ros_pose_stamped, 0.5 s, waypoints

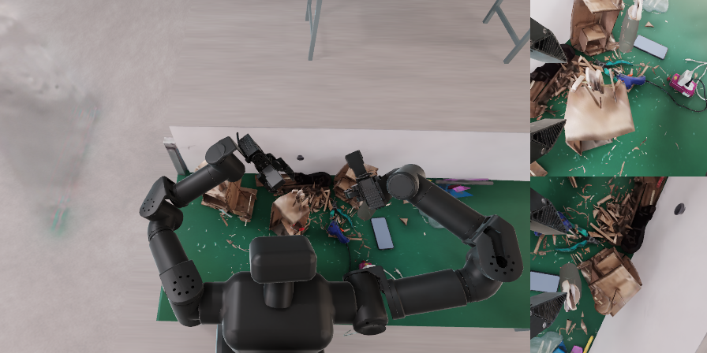R 408 -307 409, 48 -12 -87, 30 -90 30, 67. L 427 -33 390, -4 -46 -89, -50 77 -38, 67. Camera -106 33 1394, 49 0 -87, 1 -100 0
right_pose: {position: {x: 0.4085, y: -0.3070, z: 0.4090}, orientation: {x: 0.948, y: 0.188, z: 0.231, w: 0.111}}
right_gripper: {position: 0.0669}
left_pose: {position: {x: 0.4269, y: -0.0334, z: 0.3896}, orientation: {x: 0.248, y: -0.939, z: 0.226, w: 0.079}}
left_gripper: {position: 0.0667}

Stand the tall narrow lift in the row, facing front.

right_pose: {position: {x: 0.4085, y: -0.3070, z: 0.4090}, orientation: {x: 0.948, y: 0.188, z: 0.231, w: 0.110}}
right_gripper: {position: 0.0668}
left_pose: {position: {x: 0.4139, y: -0.0805, z: 0.3702}, orientation: {x: 0.151, y: -0.970, z: 0.176, w: 0.073}}
left_gripper: {position: 0.0664}
